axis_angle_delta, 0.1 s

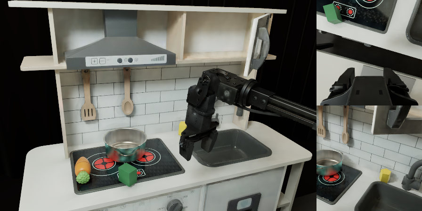R 194 65 121, 12 2 -99, 21 -98 0, 50. Camera -210 351 410, 84 -40 -37, -42 -91 4

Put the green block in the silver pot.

position: 3.6 4.6 -1.0; rotation: 0.04 -0.13 0.99 5.6
